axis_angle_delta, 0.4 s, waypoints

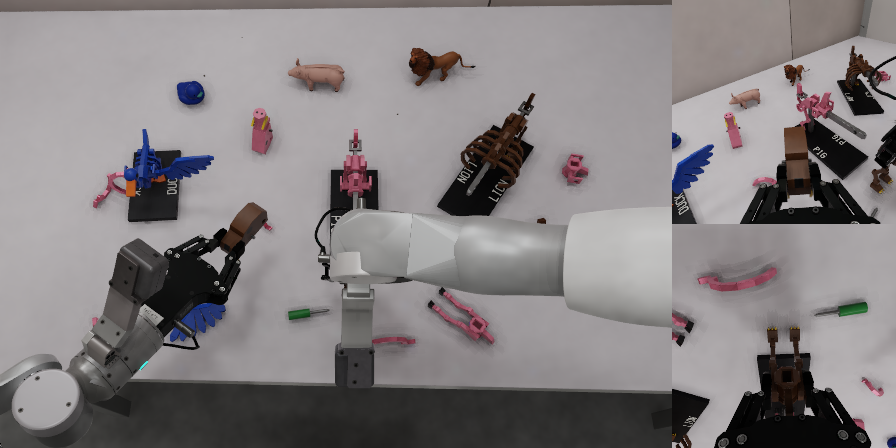R 420 -32 86, 20 0 -98, 3 100 0, 28. L 441 125 161, 78 -58 -26, -60 -80 0, 21. Camera 156 -5 848, 41 0 -91, -3 -100 -1

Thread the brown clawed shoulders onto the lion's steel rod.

right position: 0.9 -1.4 1.9; rotation: -0.01 -0.03 -1.00 3.8; gripper: 0.0
left position: 0.0 0.0 0.0; gripper: 0.0
